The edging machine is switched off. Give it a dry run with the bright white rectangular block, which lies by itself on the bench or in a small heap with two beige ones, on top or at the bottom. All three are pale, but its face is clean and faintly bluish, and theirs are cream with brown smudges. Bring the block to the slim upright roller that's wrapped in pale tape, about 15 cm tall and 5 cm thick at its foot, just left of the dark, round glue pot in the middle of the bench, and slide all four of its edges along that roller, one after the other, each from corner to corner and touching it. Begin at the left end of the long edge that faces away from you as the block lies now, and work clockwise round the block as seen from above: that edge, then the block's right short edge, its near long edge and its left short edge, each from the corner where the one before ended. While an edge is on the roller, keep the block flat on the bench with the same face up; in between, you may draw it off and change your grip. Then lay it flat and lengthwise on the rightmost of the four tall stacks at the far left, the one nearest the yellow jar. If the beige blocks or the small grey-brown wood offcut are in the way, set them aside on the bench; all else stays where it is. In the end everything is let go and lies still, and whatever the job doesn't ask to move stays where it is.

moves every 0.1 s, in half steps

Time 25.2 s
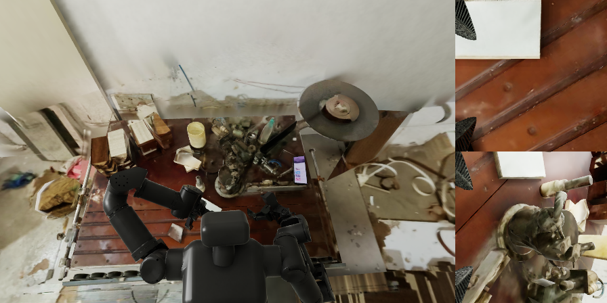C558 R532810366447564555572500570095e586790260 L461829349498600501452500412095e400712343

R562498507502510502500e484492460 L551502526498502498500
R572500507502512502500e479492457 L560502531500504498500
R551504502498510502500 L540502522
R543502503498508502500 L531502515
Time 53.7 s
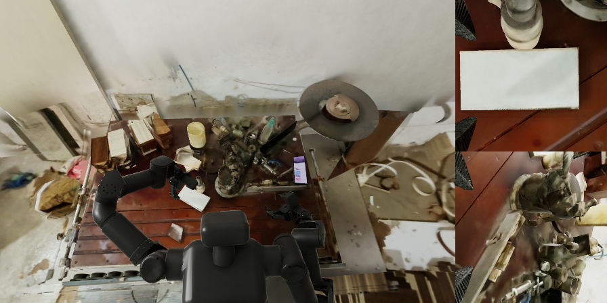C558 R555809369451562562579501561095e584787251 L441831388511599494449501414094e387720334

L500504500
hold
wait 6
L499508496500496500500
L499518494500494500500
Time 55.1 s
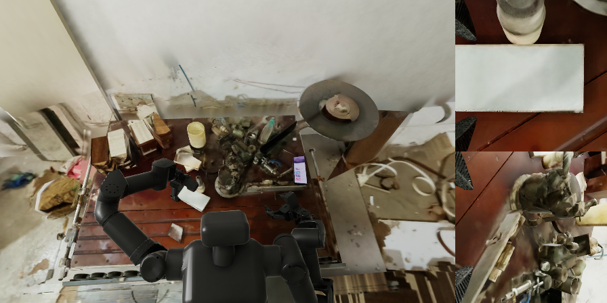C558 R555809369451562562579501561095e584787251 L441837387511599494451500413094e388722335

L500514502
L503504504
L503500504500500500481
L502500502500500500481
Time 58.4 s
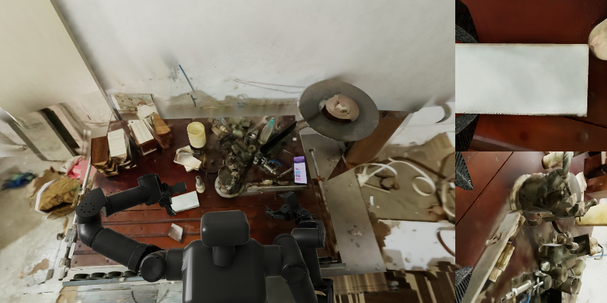C558 R555809369451562562579501561095e584787251 L425838369512599503531499405083e374726318

L518496487502484500490
L518498487500482498490
L519498491502484500490
L515498494502486500490
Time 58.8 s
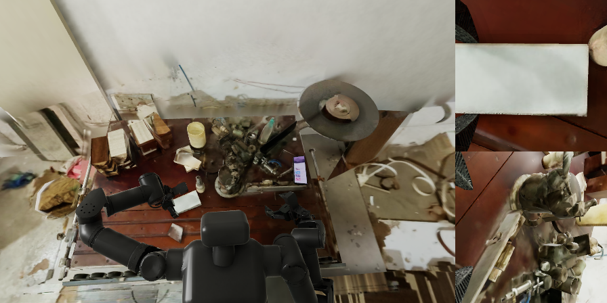C558 R555809369451562562579501561095e584787251 L427838367511599505543500410083e374727318

L514498496500492498490
L510496502
L509494509
L511494508
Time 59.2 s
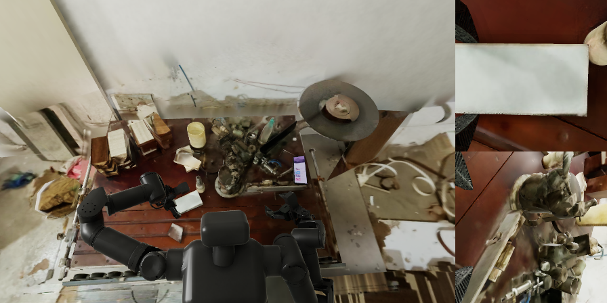C558 R555809369451562562579501561095e584787251 L429838366511599505545499411083e375728319

L511496508
L511496508
L509494509
L509494509
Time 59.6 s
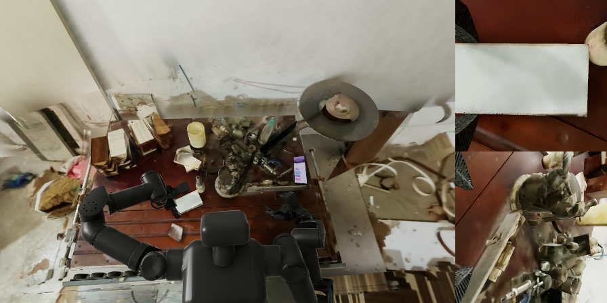C558 R555809369451562562579501561095e584787251 L429838366511599504546499411083e375728320

L509494509
L509494509
L509494509
L509494509
L509494509
L509494509
L504494514
L499494516
L489496536
L482496553
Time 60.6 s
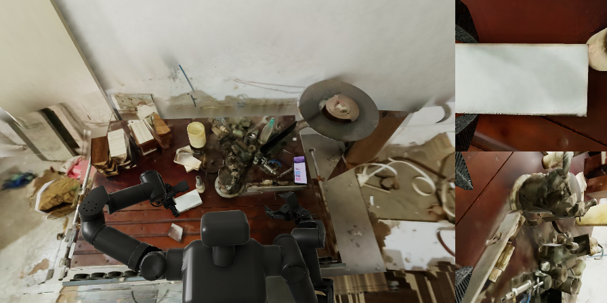C558 R555809369451562562579501561095e584787251 L428838369512599503545498411084e375727321

L479494560
L480494556
L478496556
L478496556
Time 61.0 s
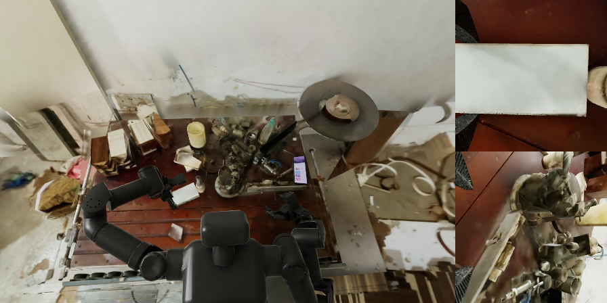C558 R555809369451562562579501561095e584787251 L423839379512599504545498411084e377727323

L478496556
L480494554
L487494536
L497496517
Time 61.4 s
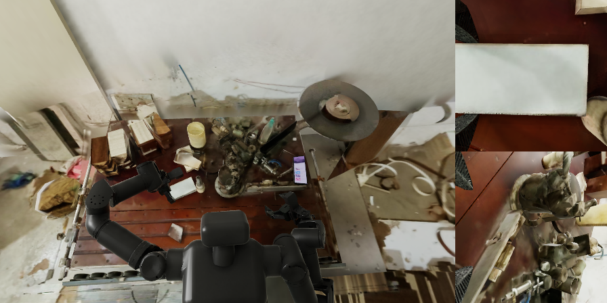C558 R555809369451562562579501561095e584787251 L420838387511599504545499411084e379726326

L501496506
L488498500
L477500494
L474502490
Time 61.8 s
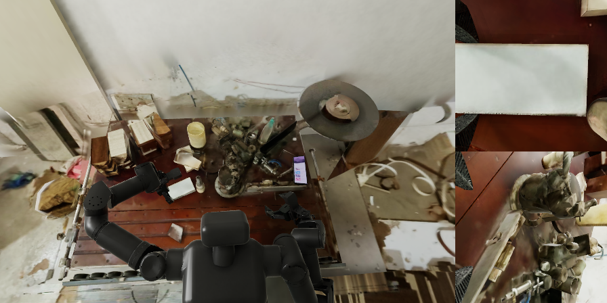C558 R555809369451562562579501561095e584787251 L417838386512599505545499411084e378726324

L487502494
L493502497
L495500497500500502514
L495500497500500502512
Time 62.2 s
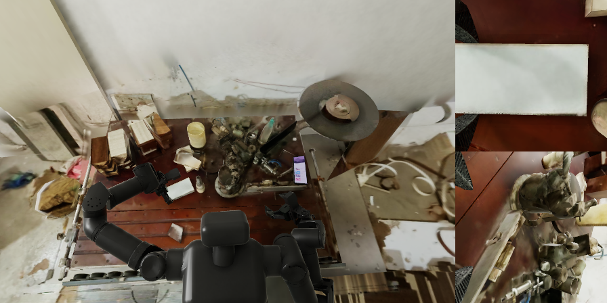C558 R555809369451562562579501561095e584787251 L416839386511599505545499411086e377726323

L498500498500500500510
L500498502502500500506
L498498500
hold
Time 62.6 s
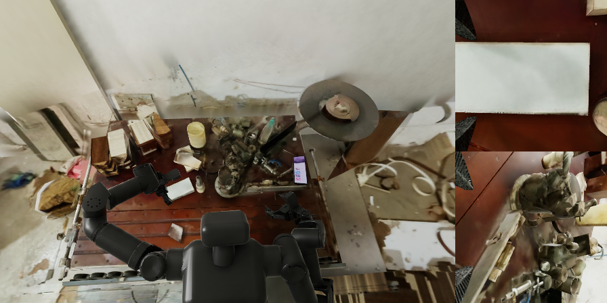C558 R555809369451562562579501561095e584787251 L416839385511599505545500411094e376727322

hold
hold
L503496504508500485500
L505494505514500472500
L500496498515498467500
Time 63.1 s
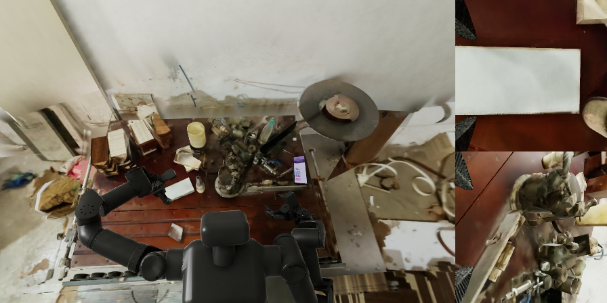C558 R555809369451562562579501561095e584787251 L417837387525596513545500410094e372728315

L503496495517500465500
L503498493515500465500
L497500496515498467500
L498498498515498467500
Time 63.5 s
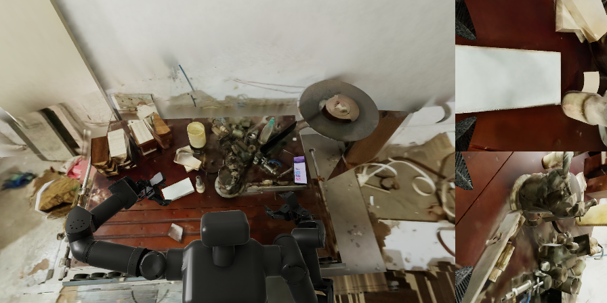C558 R555809369451562562579501561095e584787251 L420835388549584524544501410094e367732303

L497500494515498465500
L497502496515498465500
L495506495513498468500
L495506495513498468500
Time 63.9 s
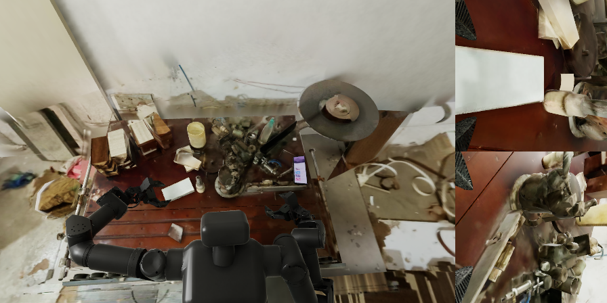C558 R555809369451562562579501561095e584787251 L421832389568565534544501410094e367736299

L499506494513500468500
L496512490505500483500
L494516491
hold
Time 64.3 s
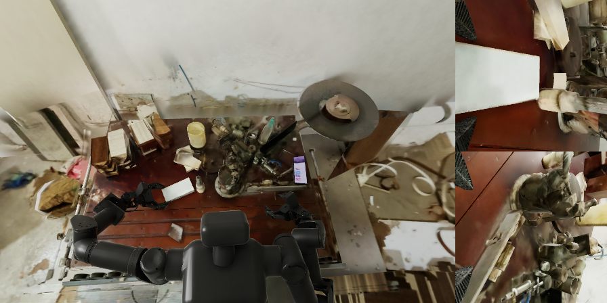C558 R555809369451562562579501561095e584787251 L420833388575556537544500410094e368740301

hold
hold
L502506500
L502512502
L500510500
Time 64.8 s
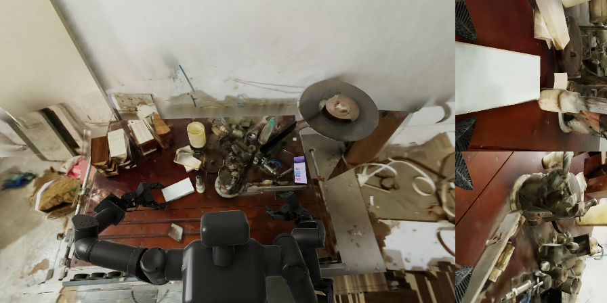C558 R555809369451562562579501561095e584787251 L421834388575555537544500410094e368740302

L500506500
L500502500500500500481
L500502500500500500481
L500502498500500500485
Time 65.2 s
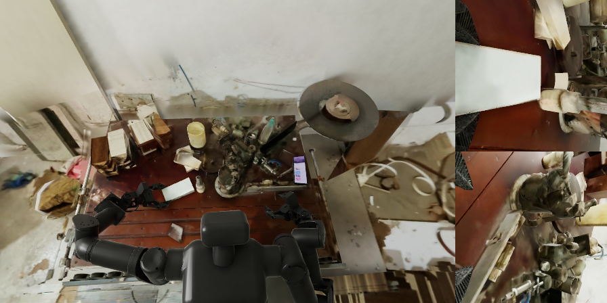C558 R555809369451562562579501561095e584787251 L421835388575555537544500410083e368741303

L500502498500500500493
L500502498500500500493
L498502500500500500493
L498500500500500500480
hold
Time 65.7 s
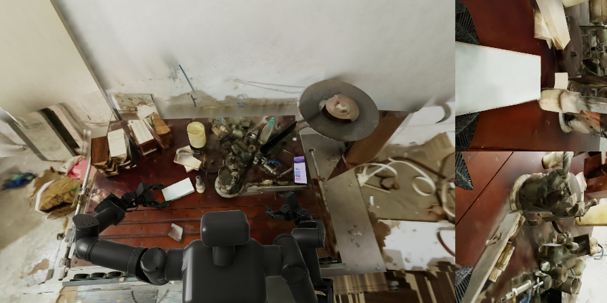C558 R555809369451562562579501561095e584787251 L421835388575555537544500410084e368740302

L500470498
L500442498
L501448508
L504470514
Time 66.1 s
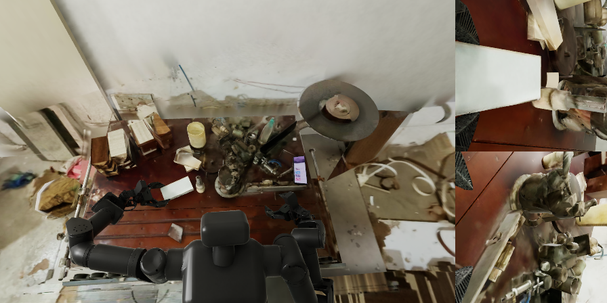C558 R555809369451562562579501561095e584787251 L420828387575556536544499410084e367738298

L503492504
L502494502
L502494502
L500494502
L501494504
L501494504
L501494504
L501494504
L501494504
L500496502
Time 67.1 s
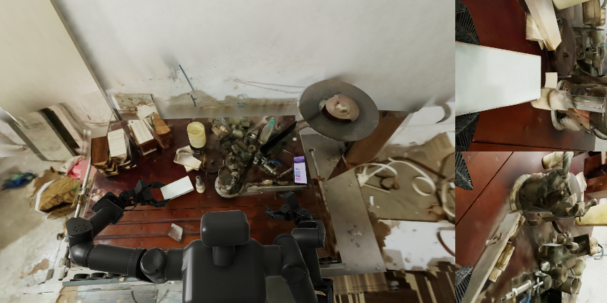C558 R555809369451562562579501561095e584787251 L421828388575555536544500410084e366737297

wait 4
L494460527500492500490
L484422555500482500490
L486396577504472499490
L488402577504464499490
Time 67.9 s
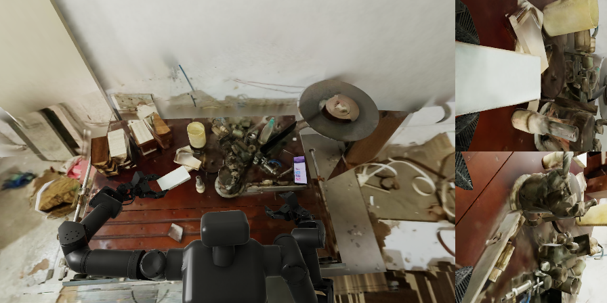C558 R555809369451562562579501561095e584787251 L417815398567557548558499419084e365734293

L492414568504464499490
L494424564504464499490
L497434561502464500490
L499440559502464500490
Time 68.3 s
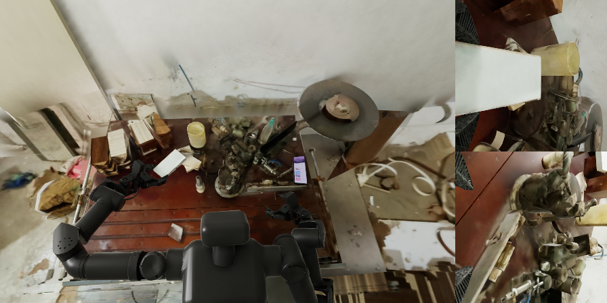C558 R555809369451562562579501561095e584787251 L414801412551556565579500439084e365732290

L501446561502464500490
L505452558500466500490
L509458557500466500490
L509460557502466502490
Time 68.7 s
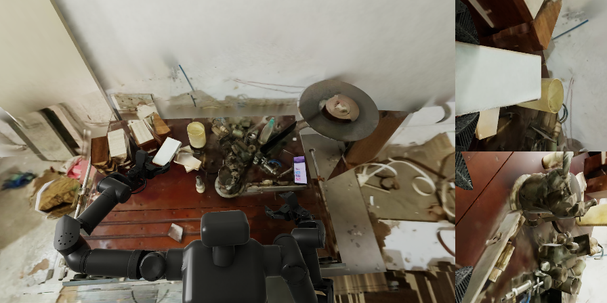C558 R555809369451562562579501561095e584787251 L413792424530556577593500464084e366730296

L513468557502466502490
L513472557500466500490
L515478556500464500490
L511482557500464500490
